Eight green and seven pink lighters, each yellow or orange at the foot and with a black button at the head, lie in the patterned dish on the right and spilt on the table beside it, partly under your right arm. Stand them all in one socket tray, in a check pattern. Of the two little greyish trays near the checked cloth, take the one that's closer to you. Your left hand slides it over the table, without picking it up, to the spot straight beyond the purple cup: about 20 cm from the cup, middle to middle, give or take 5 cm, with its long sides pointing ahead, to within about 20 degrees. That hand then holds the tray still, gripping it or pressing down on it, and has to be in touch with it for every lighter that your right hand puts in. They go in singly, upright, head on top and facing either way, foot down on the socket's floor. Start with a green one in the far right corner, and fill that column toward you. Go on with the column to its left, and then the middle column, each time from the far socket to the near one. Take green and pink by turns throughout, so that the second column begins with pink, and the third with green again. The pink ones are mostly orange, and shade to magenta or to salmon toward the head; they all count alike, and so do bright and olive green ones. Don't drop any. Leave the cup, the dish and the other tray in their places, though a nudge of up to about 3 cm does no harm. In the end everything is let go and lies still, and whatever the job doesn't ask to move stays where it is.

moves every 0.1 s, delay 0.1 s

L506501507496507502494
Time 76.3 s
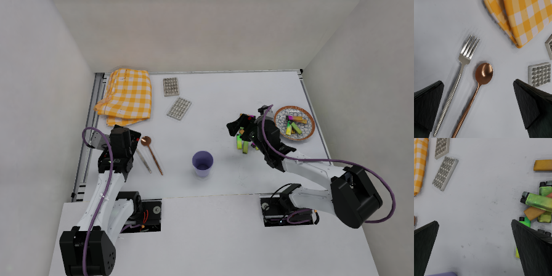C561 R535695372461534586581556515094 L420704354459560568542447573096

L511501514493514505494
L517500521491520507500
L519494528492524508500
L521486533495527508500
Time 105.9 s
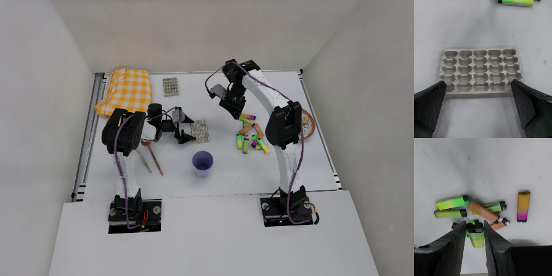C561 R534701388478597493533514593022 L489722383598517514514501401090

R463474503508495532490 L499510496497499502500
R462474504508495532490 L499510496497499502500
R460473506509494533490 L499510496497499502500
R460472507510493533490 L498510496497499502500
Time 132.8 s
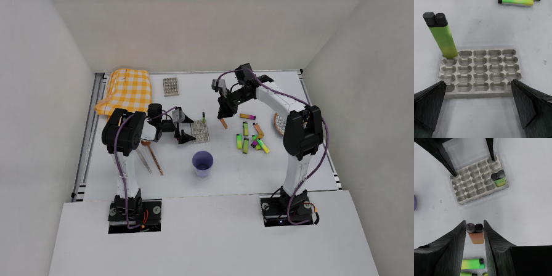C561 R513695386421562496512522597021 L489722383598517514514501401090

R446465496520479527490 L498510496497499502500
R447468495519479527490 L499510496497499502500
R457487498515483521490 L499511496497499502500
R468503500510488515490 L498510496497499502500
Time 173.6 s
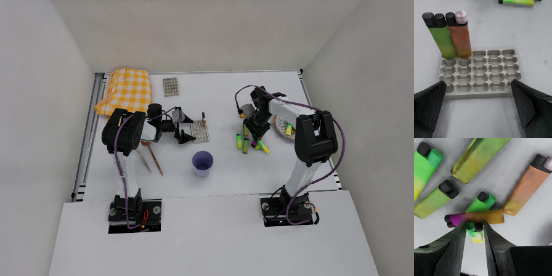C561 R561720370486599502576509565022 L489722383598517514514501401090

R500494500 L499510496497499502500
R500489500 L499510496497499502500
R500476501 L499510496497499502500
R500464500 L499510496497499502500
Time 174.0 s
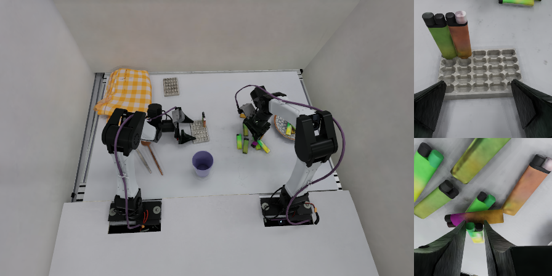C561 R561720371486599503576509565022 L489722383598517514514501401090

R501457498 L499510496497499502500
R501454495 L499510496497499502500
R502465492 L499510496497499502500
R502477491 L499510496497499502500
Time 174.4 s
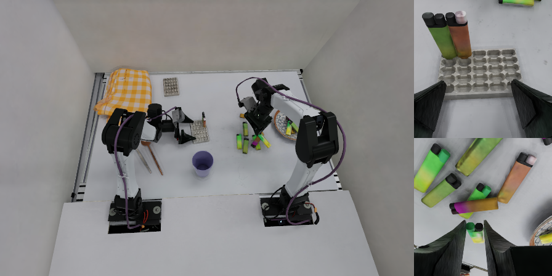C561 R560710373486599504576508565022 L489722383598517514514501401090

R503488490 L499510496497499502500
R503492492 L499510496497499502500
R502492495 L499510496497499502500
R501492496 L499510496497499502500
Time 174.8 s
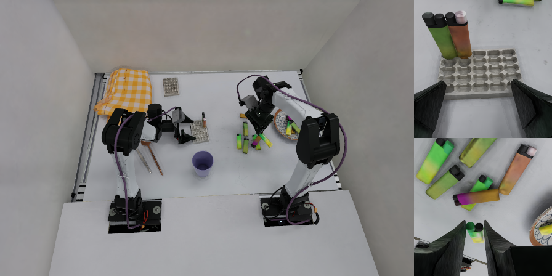C561 R561707372486599502576509565022 L489722383598517514514501401090

R500492497 L499510496497499502500
R500493499 L499510496497499502500
R500496500 L499510496497499502500
L499510496497499502500
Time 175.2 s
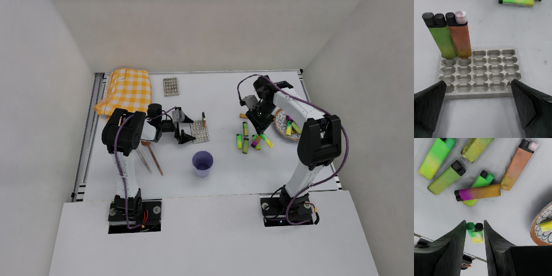C561 R561705371486599502576509565022 L489722383598517514514501401090

L499510496497499502500
L499510496497499502500
R489493503503496506490 L499510496497499502500
R478485505505492512490 L499510496497499502500
R468477506507488517490 L499510496497499502500
R461472507509485520490 L499510496497499502500
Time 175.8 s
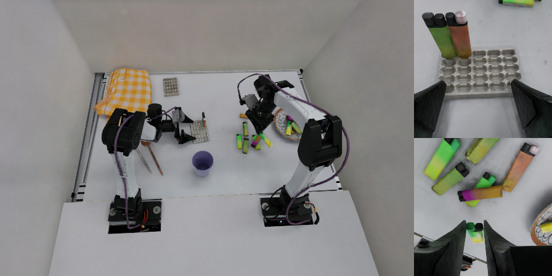C561 R559703371482598504574511566022 L489722383598517514514501401090

R456473506509482521490 L499510496497499502500
R453476505508481522490 L499510496497499502500
R452480504508480522490 L499510496497499502500
R451481505509480522490 L499510496497499502500
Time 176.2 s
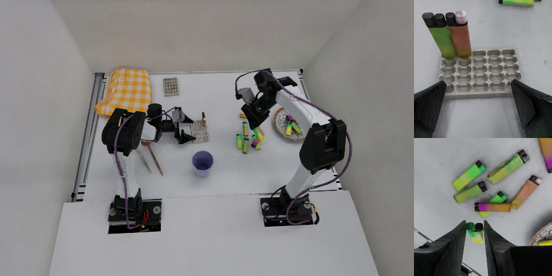C561 R550696373464593507562518576022 L489722383598517514514501401090

R449483507510480522490 L499510496497499502500
R447482509511480523490 L499510496497499502500
R447483510512480523490 L499510496497499502500
R447485510512480524490 L499510496497499502500
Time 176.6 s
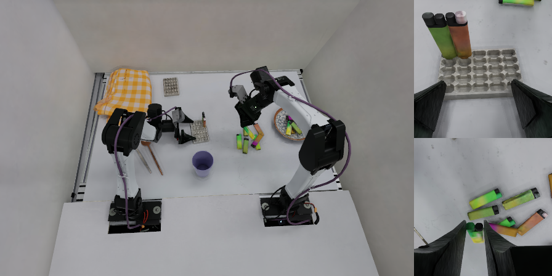C561 R538692373447585505546524586022 L489722383598517514514501401090

R446488510512480523490 L499510496497499502500
R445490510512479523490 L499510496497499502500
R445493510512479523490 L499510496497499502500
R445496510511479523490 L499510496497499502500
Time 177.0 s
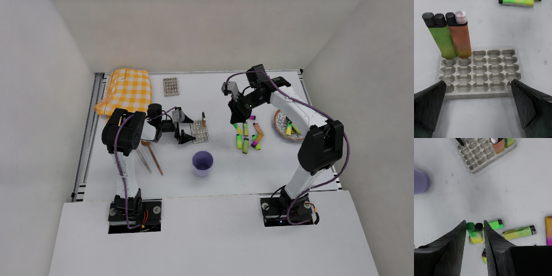C561 R526687375432573504528522594022 L489722383598517514514501401090

R446499510511479522490 L499510496497499502500
R446499509511479522490 L499510496497499502500
R446499509511478523490 L499510496497499502500
R446497509512478523490 L499510496497499502500
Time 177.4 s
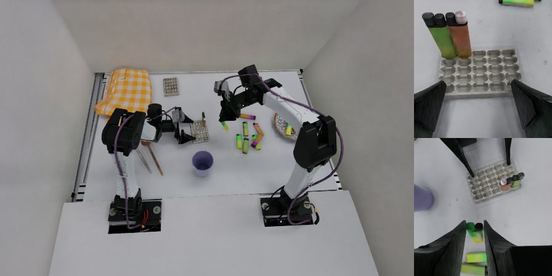C561 R514687377420560497509517598022 L489722383598517514514501401090

R447497508512478523490 L499510496497499502500
R447496506512478523490 L499510496497499502500
R457508506510483518490 L499510496497499502500
R467518506507488513490 L499510496497499502500
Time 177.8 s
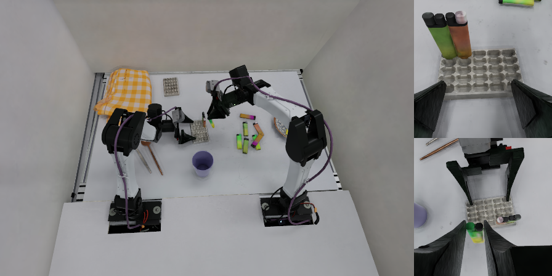C561 R502687379412546488491509599022 L489722383598517514514501401090

R478522504504492509490 L499510496497499502500
R486526503502494506490 L499510496497499502500
R491528499501494505490 L499510496497499502500
R494530497499495504490 L499510496497499502500
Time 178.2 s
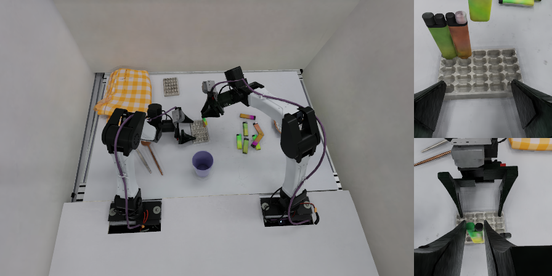C561 R497689382409540486486502599022 L489722383598517514514501401090

R495530496498495503490 L499510496497499502500
R496526496498496502490 L499510496497499502500
R497524497499496502490 L499510496497499502500
R499524497498496502490 L499510496497499502500
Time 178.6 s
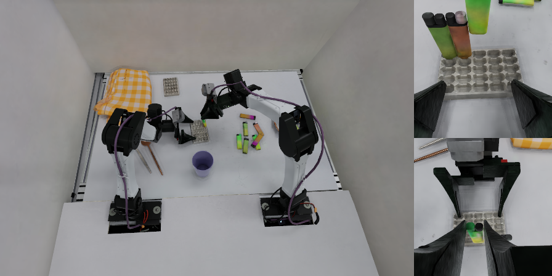C561 R496693383409540485484502599022 L489722383598517514514501401090

R500526497498496502490 L499510496497499502500
R500526496498497502490 L499510496497499502500
R499525496497497502490 L499510496497499502500
R499523496498497502490 L499510496497499502500
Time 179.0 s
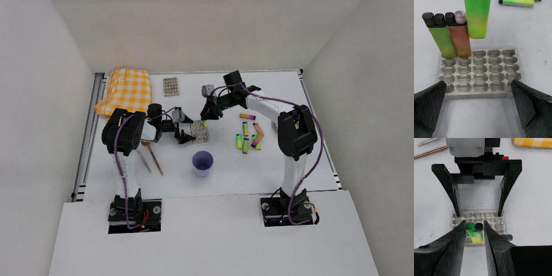C561 R496695383410540484484501599022 L489722383598517514514501401090

R499519497498497502490 L499510496497499502500
R499519496498497502490 L499510496497499502500
R498519496497497502490 L499510496497499502500
R498519495497497502490 L499510496497499502500
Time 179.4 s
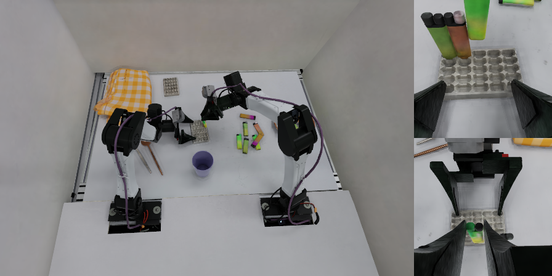C561 R497695383409540485484501599022 L489722383598517514514501401090

R498519495497497502490 L499510496497499502500
R498519495497497502490 L499510496497499502500
R499517495497497502490 L499510496497499502500
R499510497 L499510496497499502500
L499510496497499502500
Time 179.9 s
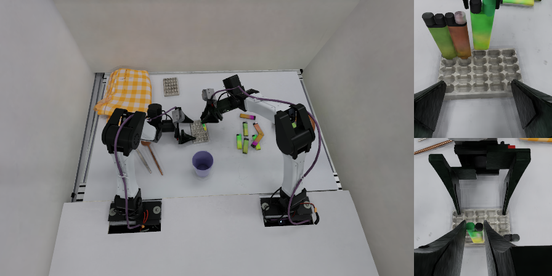C561 R497700382409538482482504598022 L489722383598517514514501401090

R499496500 L499510496497499502500
R499496500 L499510496497499502500
R500498500 L499510496497499502500
L499510496497499502500
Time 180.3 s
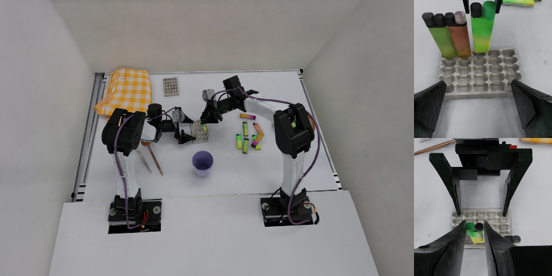C561 R496701382409537481481503598022 L489722383598517514514501401090

L499510496497499502500
L499510496497499502500
L499510496497499502500
L499510496497499502500
L499510496497499502500
L499510496497500502500
L499510496497500502500
L499510496497499502500
L499510496497499502500
L499510496497499502500
L499510496497499502500
L499510496497499502500
R501500500 L499510496497499502500
R502502501 L499510496497499502500
R503503502 L499510496497499502500
R504504502 L499510496497499502500
R503505502 L499510496497499502500
R503506501 L499510496497499502500
R501507500 L499510496497499502500
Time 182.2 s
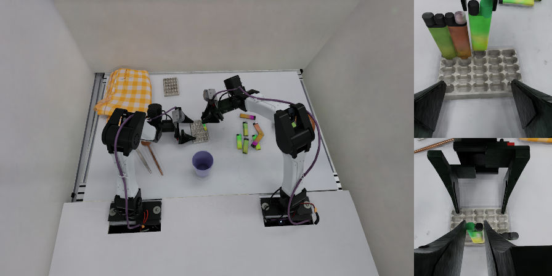C561 R497701383409537482481503598022 L489722383598517514514501401090

R501509499 L499510496497499502500
R500510499 L499510496497499502500
R499511498 L499510496497499502500
R499511499 L499510496497499502500
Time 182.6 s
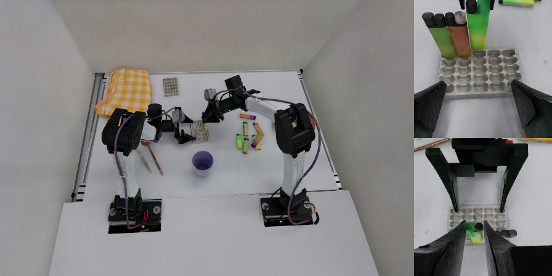C561 R498701383409537482482502598022 L489722383598517514514501401090

R498512499 L499510496497499502500
R497512500 L499510496497499502500
R497512500 L499510496497499502500
R497512500 L499510496497499502500
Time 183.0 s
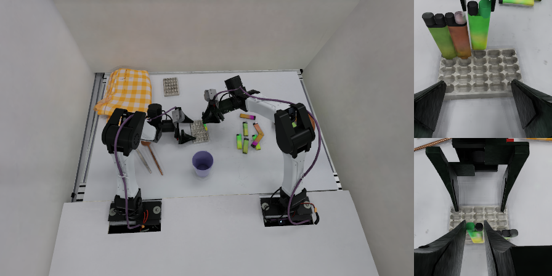C561 R498701383409537482482502598022 L489722383598517514514501401090

R497512499 L499510496497499502500
R497512499 L499510496497499502500
R497512499 L499510496497499502500
R497512499 L499510496497499502500
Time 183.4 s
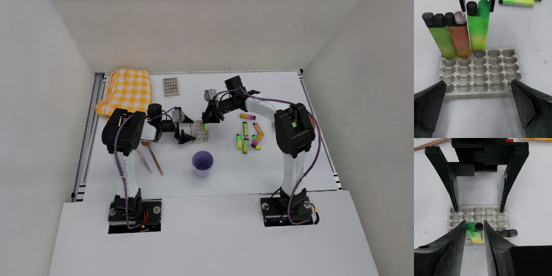C561 R498701383409537482482502598022 L489722383598517514514501401090

R497511499 L499510496497499502500
R498509498 L499510496497500502500
R498505499 L499510496497499502500
R499504498 L499510496497499502500
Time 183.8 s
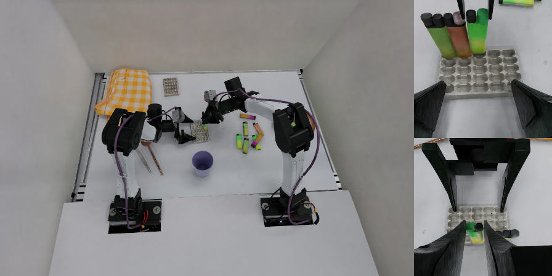C561 R498703383409536482481502598022 L489722383598517514514501401090

R499504498 L499510496497499502500
R499504499 L499510496497499502500
R499504499 L499510496497499502500
R500504499 L499510496497499502500
R500504499 L499510496497499502500
R500504499 L499510496497499502500
R501504499 L499510496497499502500
R501503500 L499510496497499502500
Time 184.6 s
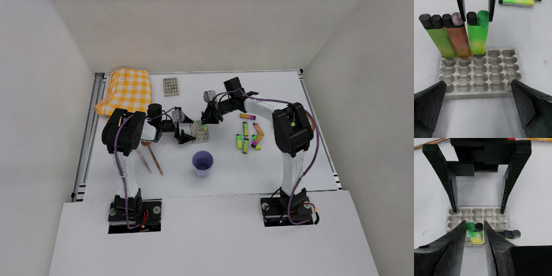C561 R497703383409536481481502598022 L489722383598517514514501401090

R502503500 L499510496497499502500
R502503500 L499510496497499502500
R501497499501501500490 L499510496497499502500
R500492499502501501490 L499510496497499502500
R498484496 L499510496497499502500
R495476494 L499510496497499502500
R494463493 L499510496497499502500
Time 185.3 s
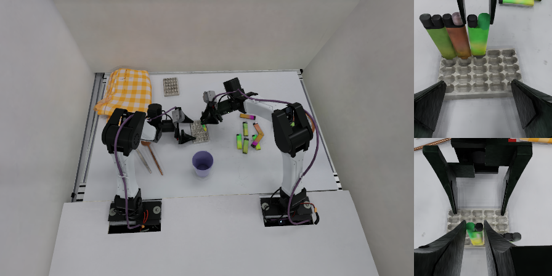C561 R496704383408536481480501598022 L489722383598517514514501401090

R493448494 L499510496497499502500
R494445494502501503490 L499510496497499502500
R495444495503500505490 L499510496497499502500
R497455497504499506490 L499510497497499502500
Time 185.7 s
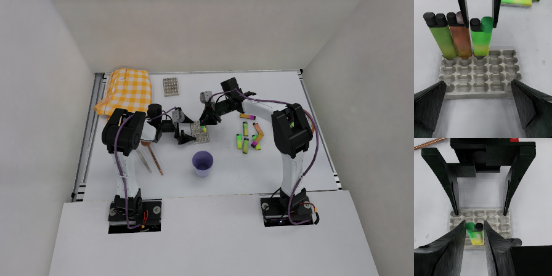C561 R495703381410540482482505598022 L489722382598517513514500401090

R498467502506499506490 L499510497497499502500
R498469504507499507490 L499510497497499502500
R499473505507499507490 L499510497497499502500
R500477505507499507490 L499510497497499502500
R501481505507499507490 L499510497497499502500
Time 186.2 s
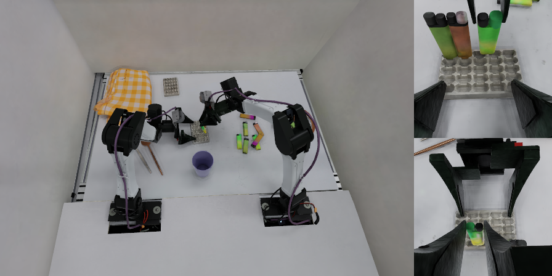C561 R495702380410540481482507598022 L489722382598517513514500401090

R501480505507499507490 L499510497497499502500
R501480507508499507490 L499510497497499502500
R502481508507500507490 L499510497497499502500
R504483508507500506490 L499510497497499502500
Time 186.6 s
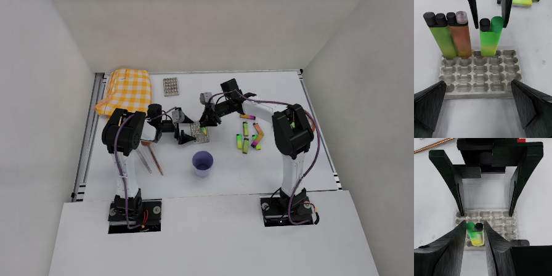C561 R495703379410539481482506598022 L489722382598517513514500401090

R504484508506500506490 L499510497497499502500
R505485508506500505490 L499510497497499503500
R505487508506500504490 L499510497497499503500
R504487508506500504490 L499510497497499502500
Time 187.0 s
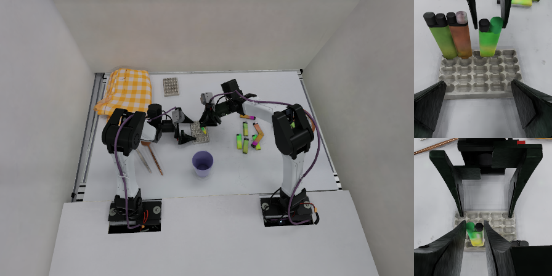C561 R495703379409538481481505598022 L489722382598517513513500401090

R504487507505500504490 L499509498498499502500
R504487507505500504490 L499509498498499502500
R504487507505500504490 L499510497497499502500
R504487507505500504490 L499510497497499502500
R504487507505500504490 L499510497497499502500
R503487507505500503490 L499510497497499502500
R502487505505500503490 L499510497497499502500
R498487503504499503490 L499510497497499502500
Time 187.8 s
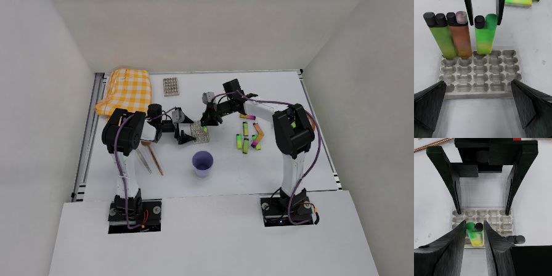C561 R496703381409537482482504598022 L489722382598517513513501401090

R498487502504499502490 L499510497497499502500
R498488501503499502490 L499510497497499502500
R498488501 L499510497497499502500
R498488501 L499510497497499503500
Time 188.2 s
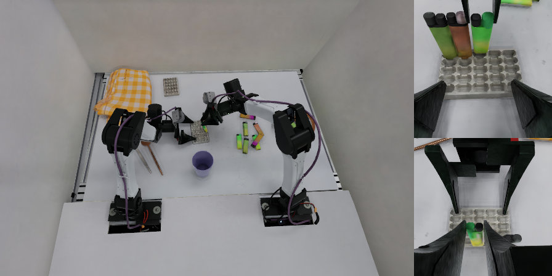C561 R497703381409537483482502598022 L489722382598517513513501401090

R498489501 L499510497497499503500
R498491500 L499510497497499502500
R499494500 L499509498498499502500
R499497500 L499509497498499502500
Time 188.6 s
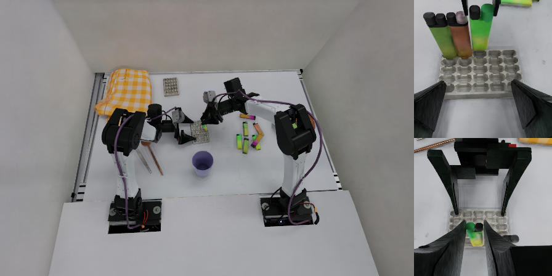C561 R497701382408536483482500598022 L489722382598517513513501401090

R499498500 L499510497497499502500
R499499500 L499510497497499502500
L499510497497499502500
L499510497497499502500
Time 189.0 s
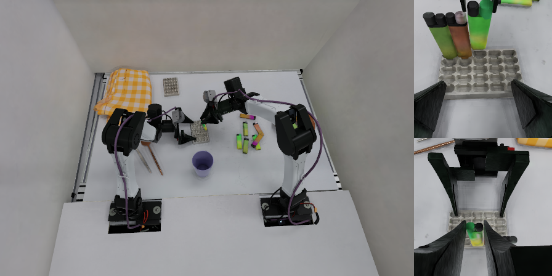C561 R496700382408536483482499598022 L489722382598517513513501401090

L499510497497499502500
L499510497497499502500
R501500499499500502490 L499510497497499502500
R502499498499500505490 L499510497497499502500
R501500497499500505490 L499510497497499502500
R501503495499501503490 L499510497497499503500
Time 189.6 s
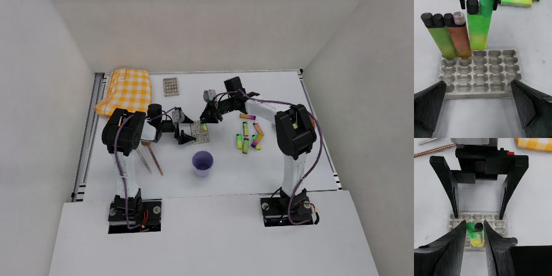C561 R496699382407533482481498598022 L489722382598517513513501401090

R502506495 L499510497497499502500
R503506496 L499510497497499502500
R504506497 L499509497497499502500
R504507497 L499510497497499502500
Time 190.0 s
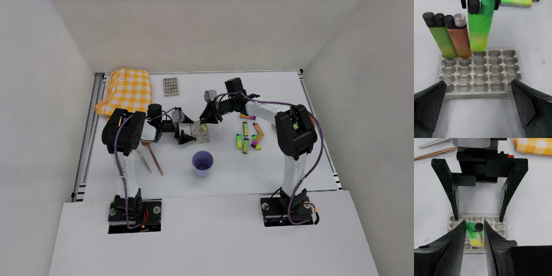C561 R496699381407531483481498598022 L489722382598517513513501401090

R503507497 L499510497497499502500
R504507497 L499510497497499502500
R503507497 L499510497497499502500
R503506497 L499510497497499502500
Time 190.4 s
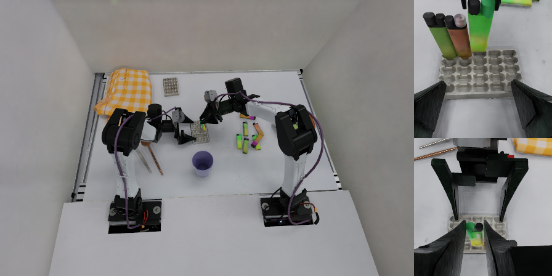C561 R496699381407531483481498598022 L489722382598517513513501401090

R502504498 L499510497497499502500
L499510497497499502500
L499510497497499503500
L499510497497499503500
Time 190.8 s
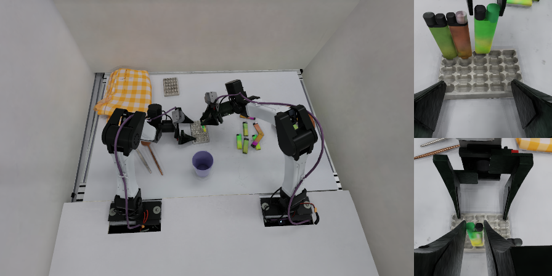C561 R496701380407531483481499598022 L489722382598517513513501401090

L499510497497499502500
L499509498498499502500
L499509497498499502500
R501502501 L499510497497499502500
R502502501 L499510497497499502500
R503503502 L499510497497499502500
R503504502 L499510497497499502500
R503505502 L499510497497499502500
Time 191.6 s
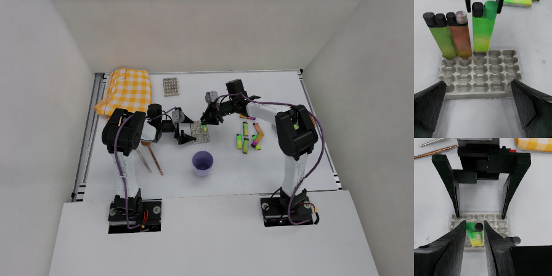C561 R497700381406531483482499598021 L489722382598517513513501401090

R502506501 L499510497497499502500
R501508500 L499510497497499502500
R501509499 L499510497497499502500
R500511499 L499510497497499502500
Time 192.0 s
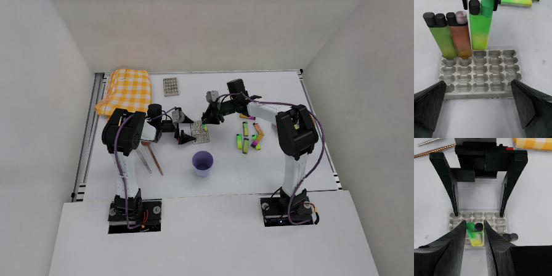C561 R498701382406531484483499599021 L489722382598517513513501401090

R499512499 L499510497497499502500
R498512499 L499510497497499503500
R498513499 L499510497497499502500
R498513500 L499510497497499502500
R498514500 L499509497497499502500
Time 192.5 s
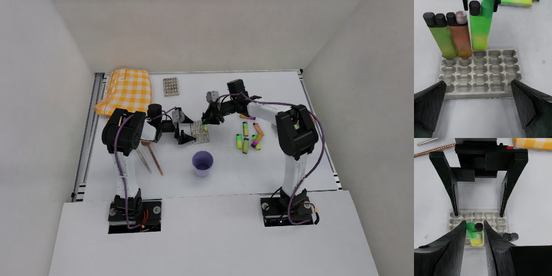C561 R498701382406531484483498599021 L489722382598517513513501401090

R498513500 L499510497497499502500
R499514500 L499510497497499502500
R499514500 L499510497497499502500
R499514500 L499510497497499502500
